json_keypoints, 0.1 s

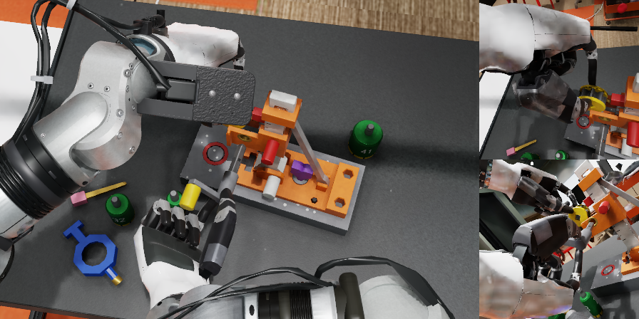R 322 21 139, 96 -28 -7, 9 52 -85, 16, tips 10 87 182, 0 119 180, -11 82 116, -28 85 117, -46 87 119. L 417 23 180, -7 -32 -94, -98 17 2, 21, tips 6 -83 183, -4 -122 179, -16 -84 118, -33 -83 117, -51 -87 118. Camera 93 -33 765, 40 6 -91, 14 -99 0
{"right": {"points": [206.7, 54.5, 147.9, 320.2, 12.0, 154.6, 323.3, 30.4, 124.3], "thumb": [10.4, 87.2, 181.5], "index": [-0.2, 118.8, 180.3], "middle": [-10.7, 82.2, 116.2], "ring": [-28.1, 84.6, 116.9], "little": [-46.0, 86.9, 118.8]}, "left": {"points": [426.1, 61.5, 293.2, 397.3, 26.7, 180.2, 437.3, 19.6, 179.5], "thumb": [5.8, -83.3, 183.0], "index": [-4.1, -122.4, 179.2], "middle": [-15.7, -83.5, 118.1], "ring": [-33.0, -83.1, 116.6], "little": [-50.8, -86.7, 117.7]}}

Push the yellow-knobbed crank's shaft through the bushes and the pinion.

{"right": {"points": [206.8, 54.4, 147.7, 320.9, 15.9, 147.9, 322.7, 26.2, 130.9], "thumb": [10.4, 86.9, 181.6]}, "left": {"points": [426.5, 58.5, 283.3, 406.3, 21.8, 170.4, 426.0, 18.4, 169.7], "thumb": [5.9, -82.9, 183.1], "index": [-4.1, -122.0, 179.1], "middle": [-15.6, -83.6, 117.9]}}
